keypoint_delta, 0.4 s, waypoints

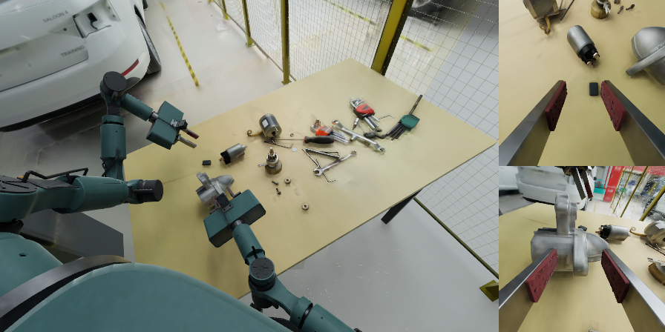R -173 564 309, -45 35 82, 85 -12 51, 44. L -290 540 527, 60 80 -4, -6 0 -100, 35. Base. Head 29 56. Camera 650, -13 80 58, 99 16 0

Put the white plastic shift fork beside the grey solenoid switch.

R507479487496499498504499503 L500500500500500505500500496 B500500500 E500499
